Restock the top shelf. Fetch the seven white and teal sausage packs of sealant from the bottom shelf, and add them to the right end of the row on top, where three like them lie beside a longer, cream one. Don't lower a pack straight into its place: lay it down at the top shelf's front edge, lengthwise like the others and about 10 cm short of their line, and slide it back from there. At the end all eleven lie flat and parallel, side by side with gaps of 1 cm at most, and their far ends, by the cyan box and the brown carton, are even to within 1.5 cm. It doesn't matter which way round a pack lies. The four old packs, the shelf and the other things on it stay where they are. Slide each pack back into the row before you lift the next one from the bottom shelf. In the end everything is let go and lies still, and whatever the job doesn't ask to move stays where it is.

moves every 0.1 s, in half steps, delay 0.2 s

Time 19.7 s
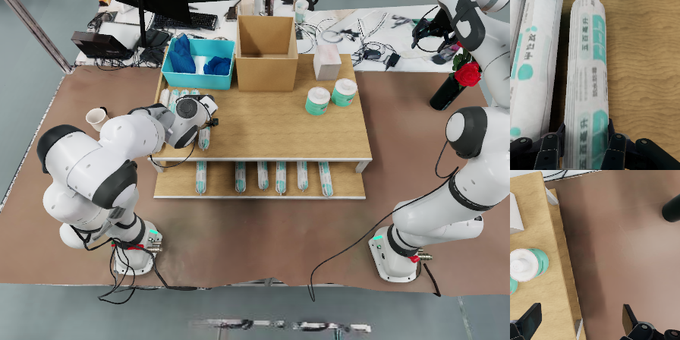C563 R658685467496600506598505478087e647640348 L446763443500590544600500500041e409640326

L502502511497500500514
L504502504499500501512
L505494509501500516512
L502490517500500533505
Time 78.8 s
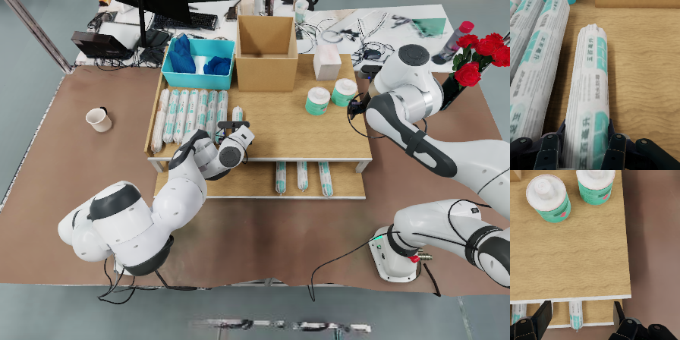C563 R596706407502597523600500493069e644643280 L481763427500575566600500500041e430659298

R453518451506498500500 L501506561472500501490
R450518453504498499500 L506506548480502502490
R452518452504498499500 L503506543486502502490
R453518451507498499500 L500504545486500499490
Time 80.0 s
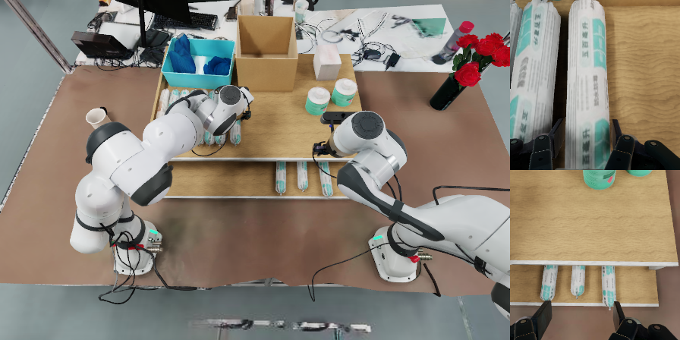C563 R565717376500594535600500499069e649652267 L479762451494591541600507500053e428651332

R476510476 L493496507497500521500
R466512468503498500500 L500490508498500528500
R480506480 L507498502499498517500
R495502494 L500498506499498520500
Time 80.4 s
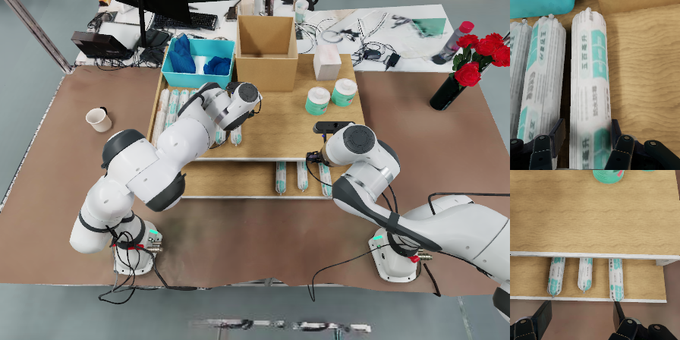C563 R560719371500593536600500500069e650653265 L479760453479589541597524500053e435657331

L494492511497500527500
L491492508500498527500
L489500499500498518500
L477502499499500511500
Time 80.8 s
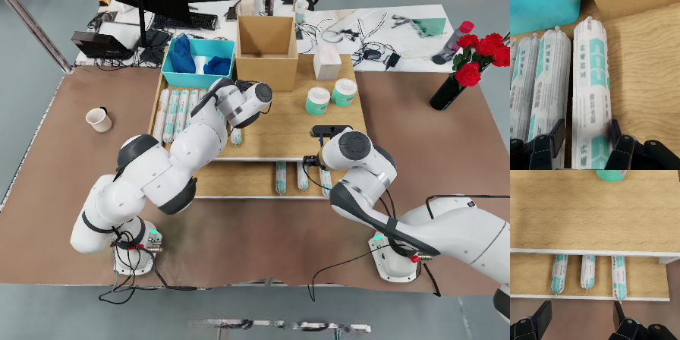C563 R558720369500593537600500500069e649653265 L479758454465584541592539500053e440662331

L483498499498500507500
L483500496498498507500
L482504495497498508500
L478504496497498511500
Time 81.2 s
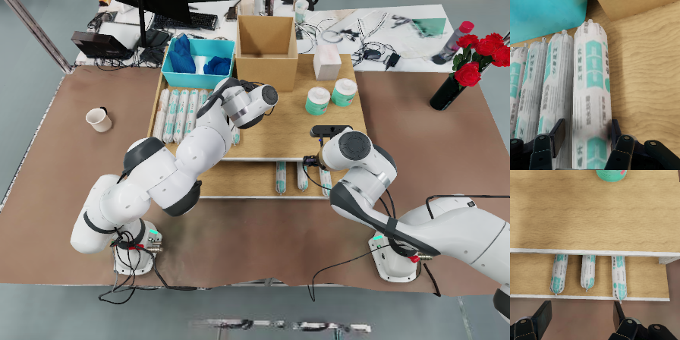C563 R558719369500593537600500500069e650653265 L477757455459581542589545500053e443665331

L480504496498498510500
L487504498
L490504498
L495502497
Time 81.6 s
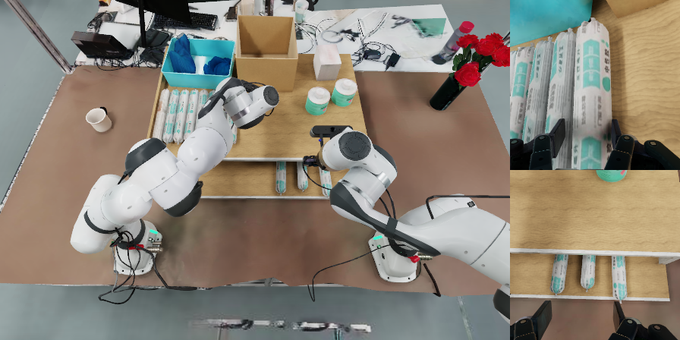C563 R558719369500593537600500500069e650653265 L475757455455579541587549500053e443666331

L495502497
L495504497
L496502498
hold
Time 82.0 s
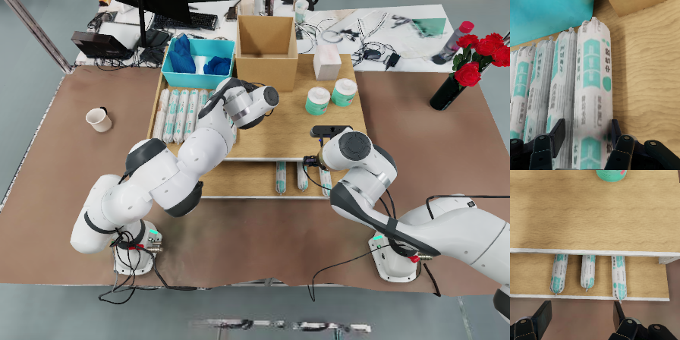C563 R558719369500593537600500500069e650653265 L474757455454579541587550500053e444666331

hold
hold
R482516498507502499500 L513476496499500496500
R464534492513502499500 L529448493499500490500
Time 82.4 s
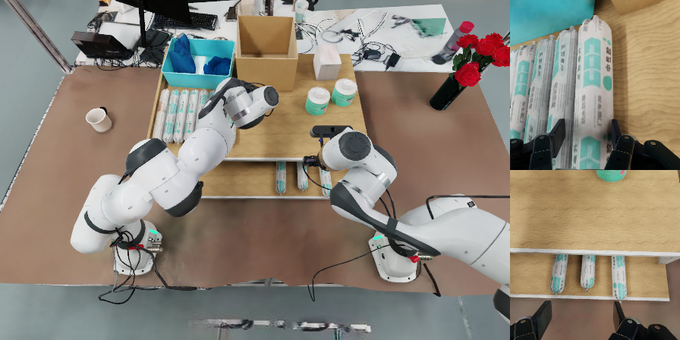C563 R558719369500593537600500500069e649653265 L474758454454579541586550500053e443666331

R452548492516502499500 L521426481499500484518
R455546495514504501500 L505428469498500483518
R467528500508502500500 L493458474501502489515
R463532495510502499500 L479472473501502489506
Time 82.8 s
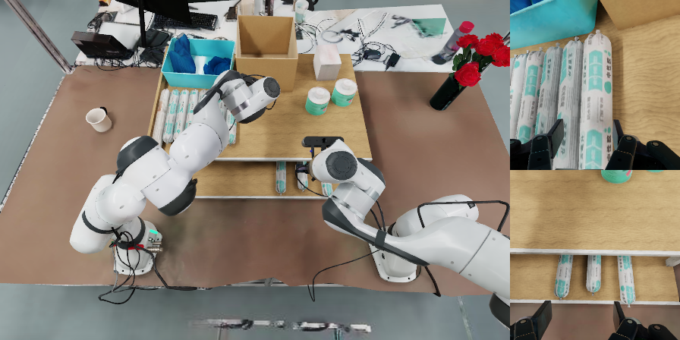C563 R552726367501589545600500499069e646654264 L477747452459582540590544501060e439661329

R455538495513502499500 L462480467502500487500
R444550491517502498500 L450474456501502483500
R447550494516504499500 L449468455501502483500
R453550496514504501500 L450472456499502484500
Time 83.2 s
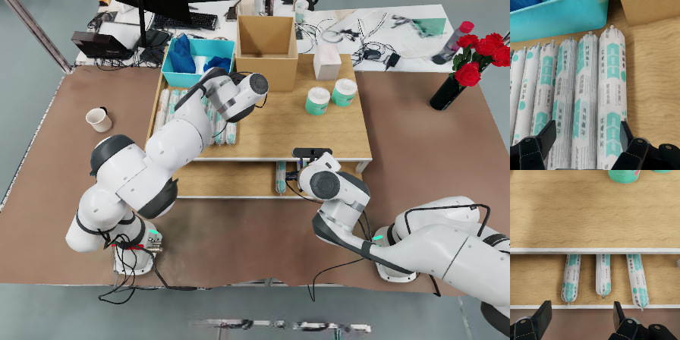C563 R544734365502586552600500497069e640655263 L471740447466585540593537501071e428651324

R455554495513502499500 L451472458501502486500e419462460
R460560498514502498500 L453472456501500486500e438480440
R463562498513502499500 L453470456502500485500
R471564504513502499500 L454472455501502483500
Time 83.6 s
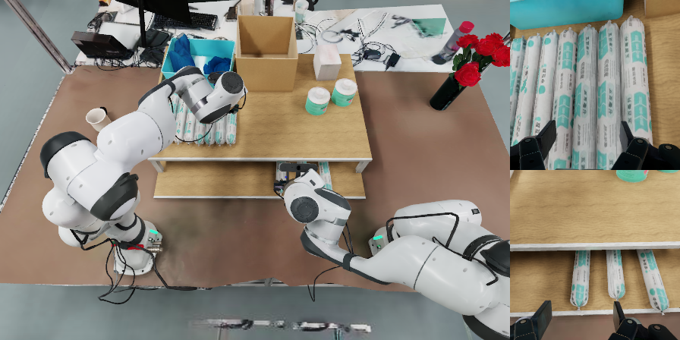C563 R535745363503580560600500495069e630658261 L460734438475588540596527501071e410641318

R479566503511500501500 L451474458501502483500
R484568503508500500500 L451476458499502484500
R487570504506500500500 L451472458499502484500
R493566507506500500500 L457476461501502486500
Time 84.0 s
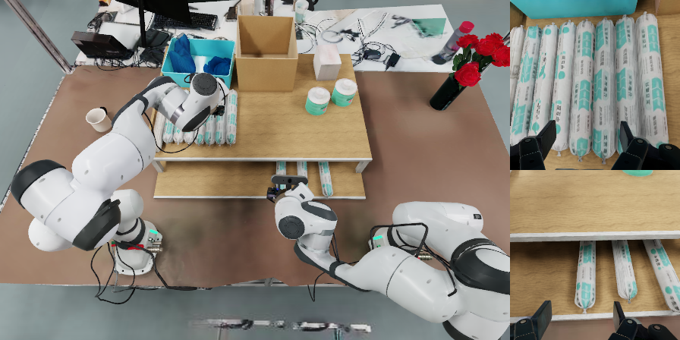C563 R531759363505574567600500494069e619665258 L450728430484590540599517501071e403642302

R493560507 L461480465499502487500
R494534502 L481492479499500493500
R494530502503498500500 L483490483499500493500
R494530502 L484490482500500492500
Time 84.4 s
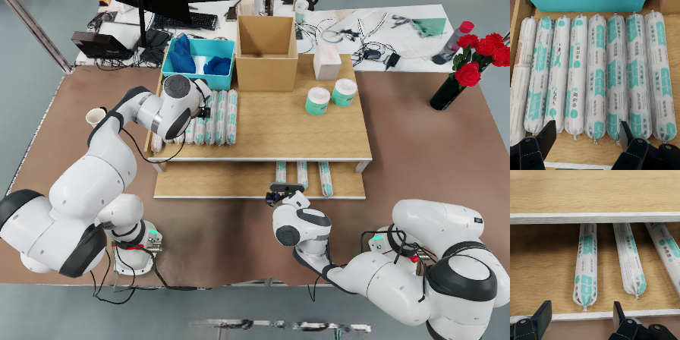C563 R530772365505572569600499493069e612671257 L441723423492591541600509501071e396645289

R494540502 L477486477500502492500
R494522502501500501500 L488492484
R493514501 L494496490499500496500
R493516498501500501500 L492496494
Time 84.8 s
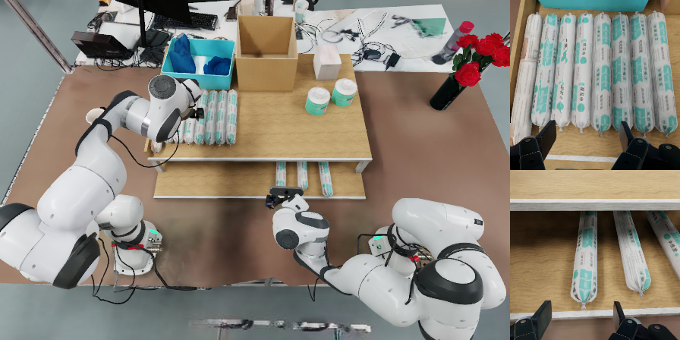C563 R531778365505571571600499494069e609674256 L437721420496591541600505501071e393647283

R494520500 L488494489500502494500
R494516502 L492496488
R494514500 L494498490
R494514500501498501500 L493496493499500496500
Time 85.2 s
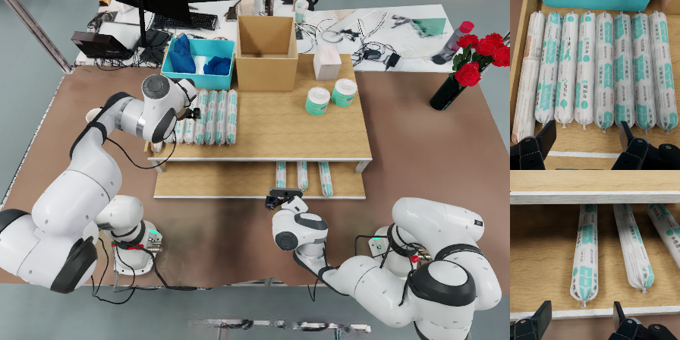C563 R531782366505570571600500493069e607677256 L435720418497591541600503500071e391648281

R494516500 L493494493
R494510500 L496496493
R494504500 L500500494
R494500500 L503502497
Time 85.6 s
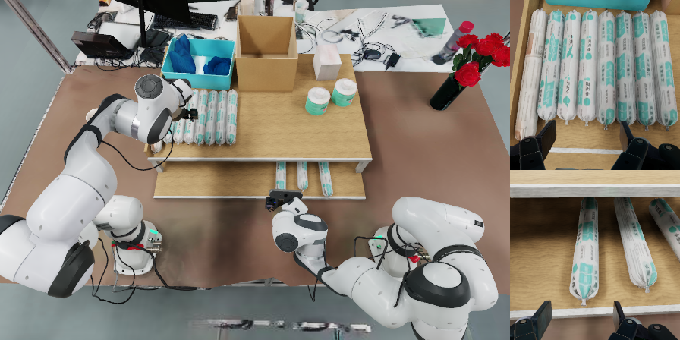C563 R531784366504569572600500494069e606678255 L433718417499592540600501501071e390649279

R496500498
R495500497
R495500497
R496500498
hold
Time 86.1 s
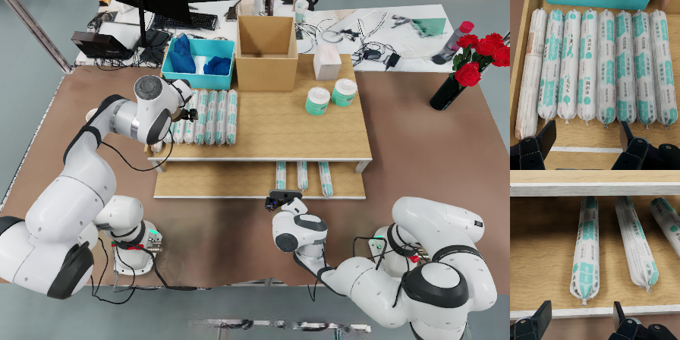C563 R530785366504569572600500494069e605679255 L433719416499592540600501500071e389650278

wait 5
R502508523
R503516548
R503522570
R503522572
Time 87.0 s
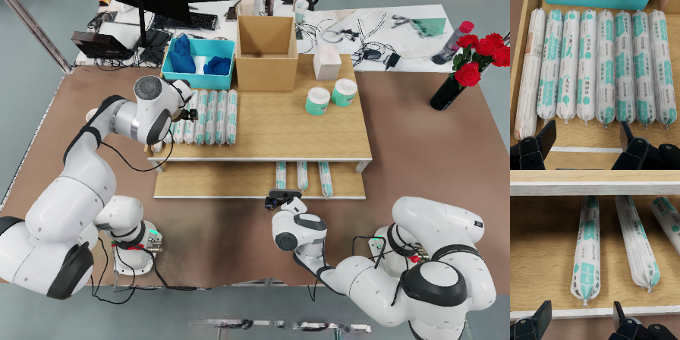C563 R530786368504570572600500494069e603679257 L433719416500592540600500500071e389650278

R501524564
R501524564
R500524567
R500522569
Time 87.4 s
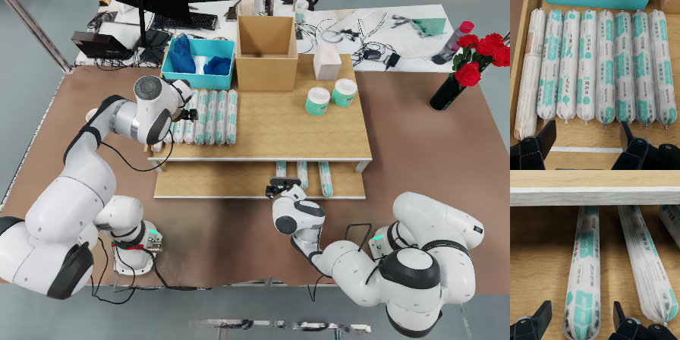C563 R531790382504570572600500494069e592681264 L433719416500592540600500500071e389650278

R501520561
R500518554
R500514545
R501512537
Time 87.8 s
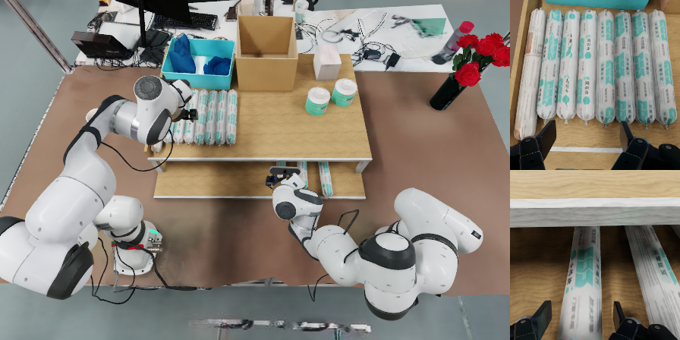C563 R532794396504570572600500494069e583683273 L433719416500592540600500500071e389650278

R501510531
R501506516
R499504514
R499504514
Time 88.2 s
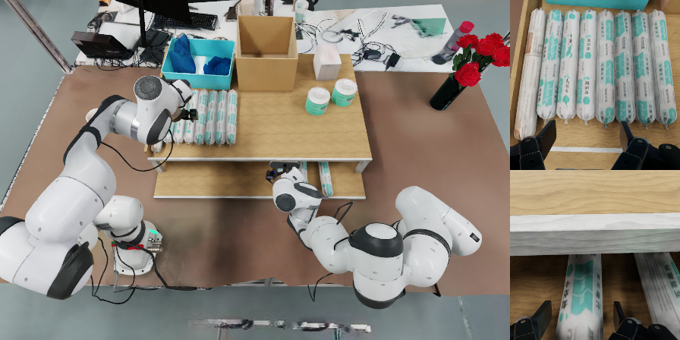C563 R532797403504570571600501494069e578685279 L433719416500592540600500500071e389650278

R500504518
R500506518
R499504514
R500504508
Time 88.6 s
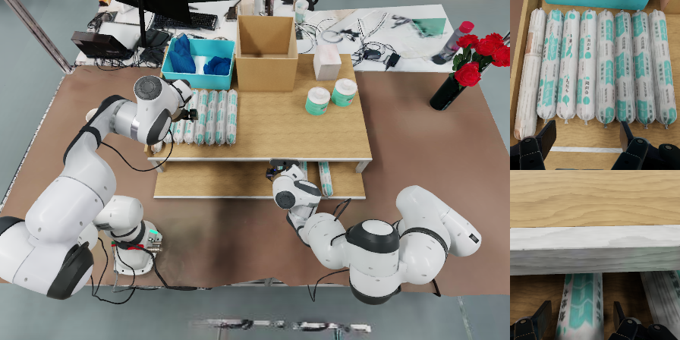C563 R532797406504570571600501494069e577686281 L433719416500592540600500500071e389650278

R501502507
R501502507
R500502506
R500502506
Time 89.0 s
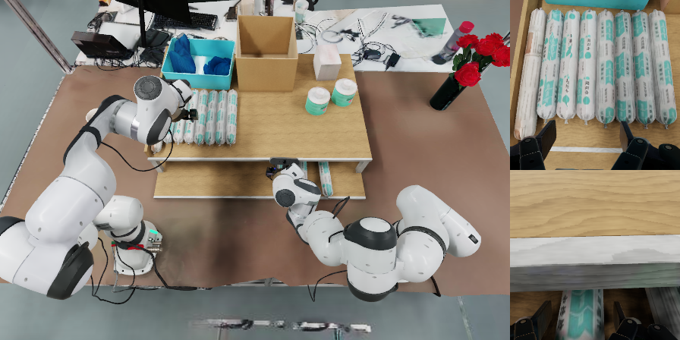C563 R532798407504570571600501494069e576686283 L433719416500592540600500500071e389650278

R500500503501500499460
R500496500501500499460
R500496500501500499460
R501496501501500499460
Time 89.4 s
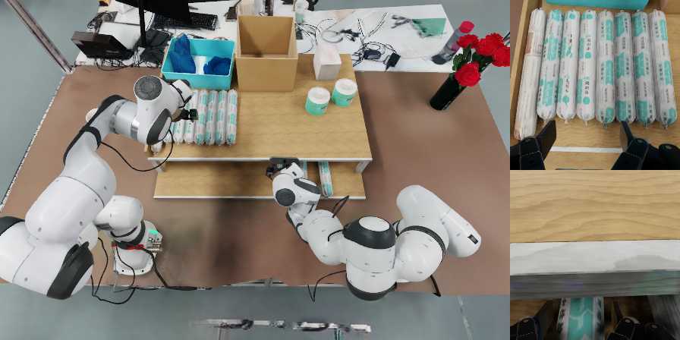C563 R532798408504570571600501494061e575686283 L433719416500592540600500500071e389650278

R501498501501500499460
R501498501501500499460
R501498501501500499460
R501498501500500500460
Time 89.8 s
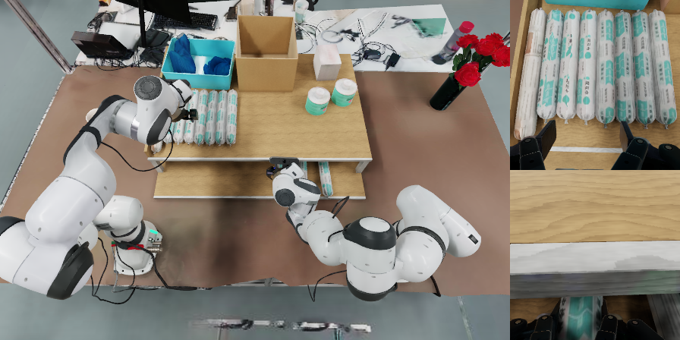C563 R532798408504570572600500494040e575686283 L433719416500592540600500500071e389650278

R501498501500500500460
hold
R498492477
R497486452
R496478426
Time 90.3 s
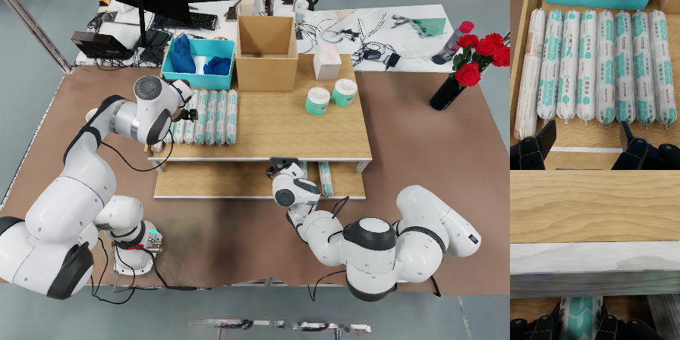C563 R532798408504569572600500494040e576686281 L433719416500592540600500500071e389650278

R497474422
R498474432
R498480435
R497482430
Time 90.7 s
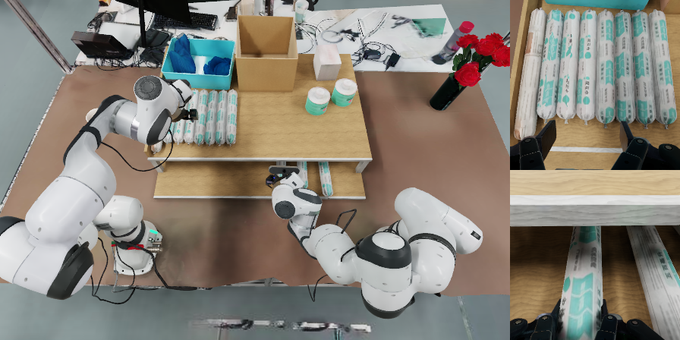C563 R531795394504569572600500494040e583684272 L433719416500592540600500500071e389650278

R497484428
R497482428
R497484430
R498484432
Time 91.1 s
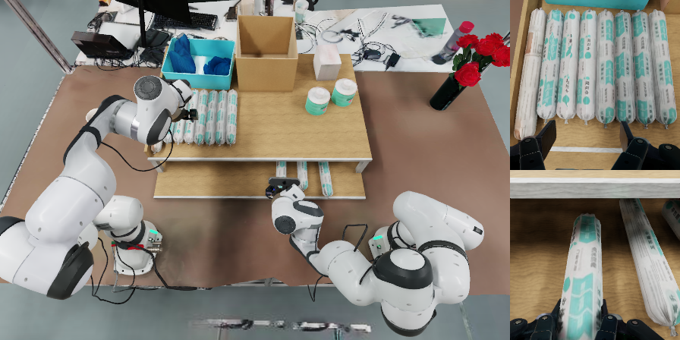C563 R530792380504569572600500494040e593683262 L433719416500592540600500500071e389650278

R497482430
R496478429
R497476430
R485456438
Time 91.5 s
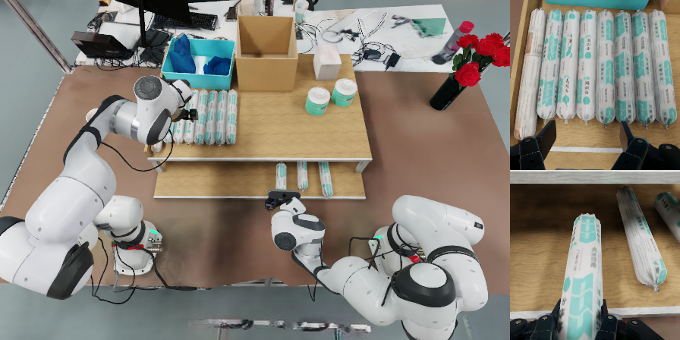C563 R530789366504569572600500494040e603682255 L433719416500592540600500500071e389650278

R476436446500498500490
R459408466
R454398485499496499490
R449394500
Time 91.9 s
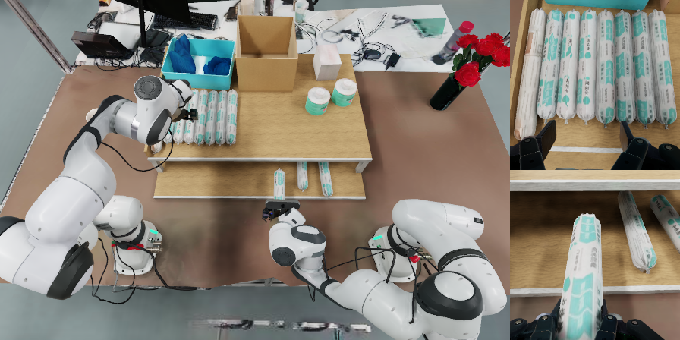C563 R526779354503569572600501495040e612679251 L433719416500592540600500500071e389650278

R449396503499496499490
R457406512
R462414523
R480452520
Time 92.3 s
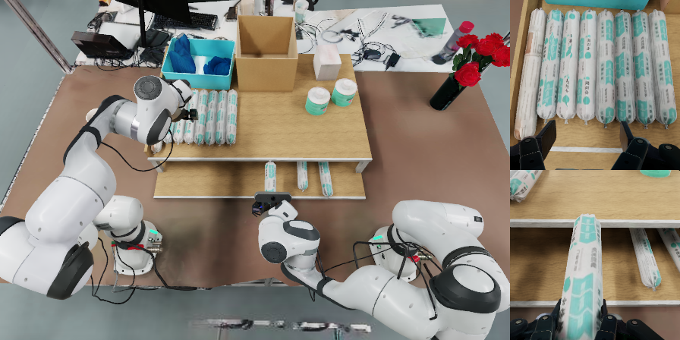C563 R516758354502569572600500497040e614673254 L433719416500592540600500500071e389650278

R491484505
R500506492
R499502493
R497496500
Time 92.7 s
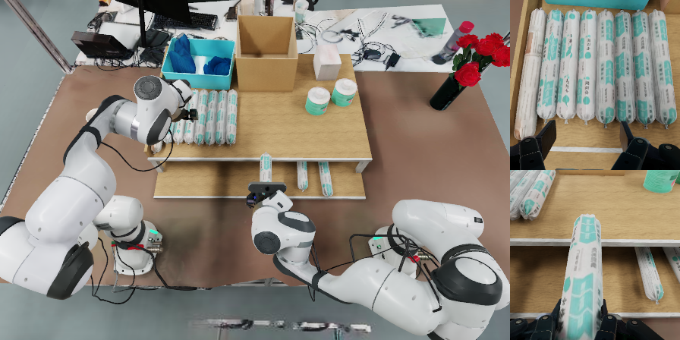C563 R512750357502570572600500497040e613671256 L433719416500592540600500500071e389650278

R499496501
hold
hold
hold
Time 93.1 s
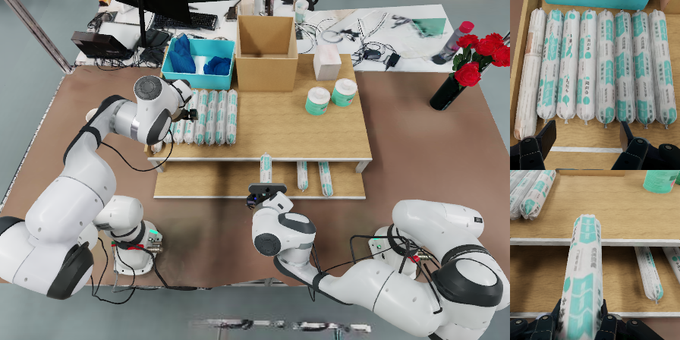C563 R512750357502569572600500498040e613671256 L433719416500592540600500500071e389650278

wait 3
R492500524
R486502547
R479502572
R479502575
R479502567
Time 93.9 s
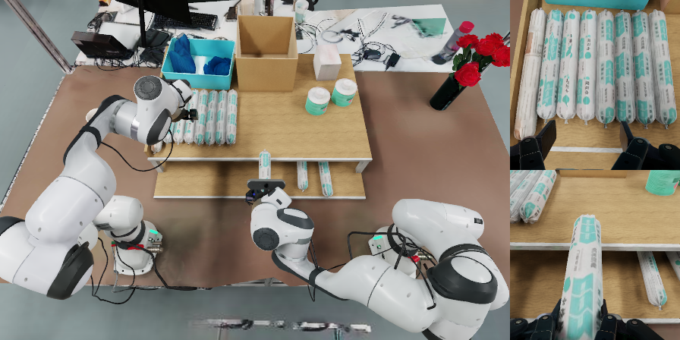C563 R511750363502569572600500498040e610671258 L433719416500592540600500500071e389650278

R479502564
R478502568500498500490
R479502570
R479502570
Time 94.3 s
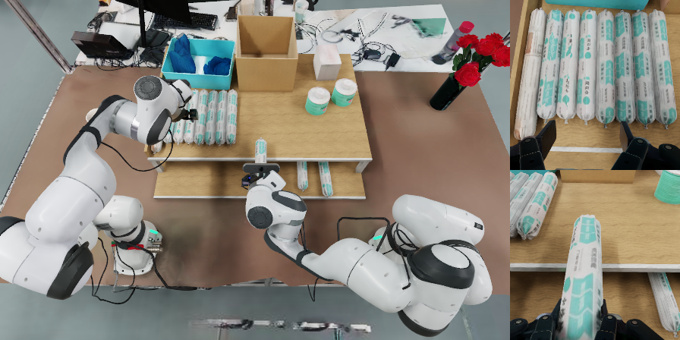C563 R507750377502569572600500498040e600671264 L433719416500592540600500500071e389650278

R479502567
R476502567
R478502568
R478504568500498500490
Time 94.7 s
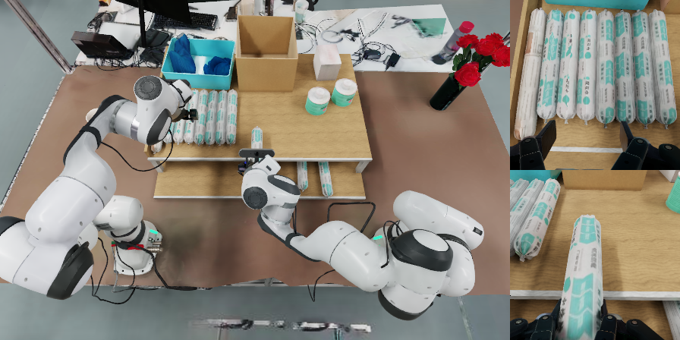C563 R503751391501570572600500498040e591672273 L433719416500592540600500500071e389650278

R478506568
R478510568
R476516567
R475518565
